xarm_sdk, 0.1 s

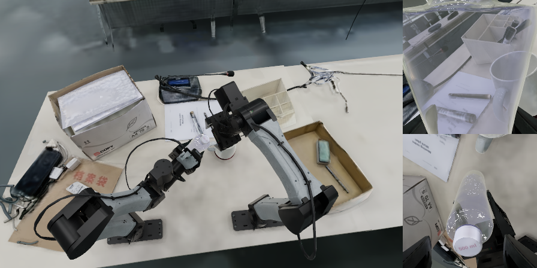R 233 -82 269, 28 37 -89, -84 -35 -41, 62. L 250 -20 160, 73 -67 -14, -65 -63 -42, 58. Camera -136 -23 942, 49 -3 -87, -10 -100 -2
right.set_servo_cartesian([233.4, -82.4, 268.6, -155.1, 12.6, -62.0])
right.set_gripper_position(537)
left.set_servo_cartesian([249.8, -20.5, 159.6, -108.0, -63.8, -116.1])
left.set_gripper_position(499)

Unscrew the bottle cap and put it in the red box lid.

right.set_servo_cartesian([221.4, -79.4, 283.5, -153.4, 15.3, -65.9])
left.set_servo_cartesian([249.8, -20.5, 159.7, -108.0, -63.8, -116.1])
left.set_gripper_position(149)
